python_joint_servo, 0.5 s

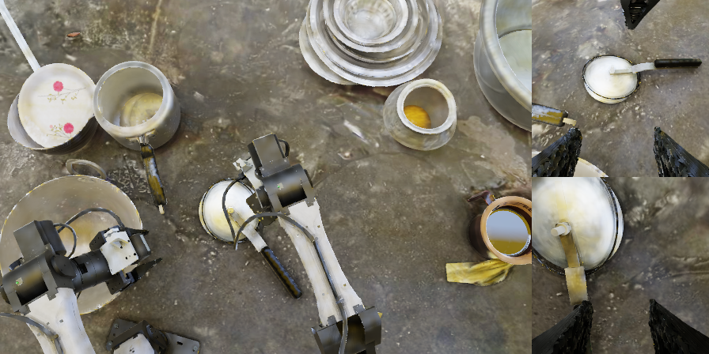R joints 37 128 126 -82 -4 -16, 356 56 130, 4 12 -99, 80 -60 -4, 44. L joints 46 66 63 -89 50 93, 199 251 217, 53 -56 -64, -73 -69 0, 58. Camera 186 22 1095, 22 6 -97, 26 -97 0
right.servo_j([0.649, 2.235, 2.205, -1.429, -0.067, -0.277])
right.gripper.move(0.044)
left.servo_j([0.806, 1.158, 1.096, -1.548, 0.881, 1.627])
left.gripper.move(0.058)

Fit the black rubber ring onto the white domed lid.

finish()
